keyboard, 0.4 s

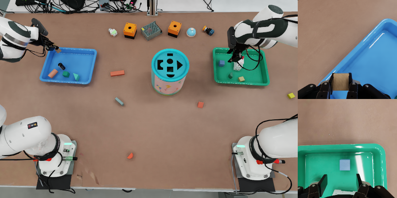R 472 928 628, -17 99 0, 9 2 100, 61. L -618 926 723, 33 90 29, 63 2 -78, 30. Camera 1024, -2 93 36, 100 2 0

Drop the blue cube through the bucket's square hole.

R> f6 w1 L> f1 x30
